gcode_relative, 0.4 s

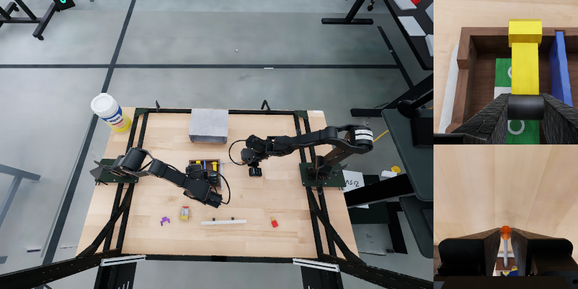R 55 -122 30, -2 49 -87, -100 -6 -1, 12. L -7 108 44, 67 5 -74, 7 -100 0, 20. Camera -243 14 920, 40 1 -92, 2 -100 0

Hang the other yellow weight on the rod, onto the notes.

T1 G91 G1 X0.0 Y0.3 Z0.6 A0.0 B-0.1 C0.0 S0.0
T2 G91 G1 X1.1 Y-3.7 Z-11.7 A-0.7 B11.6 C-0.6 S0.0
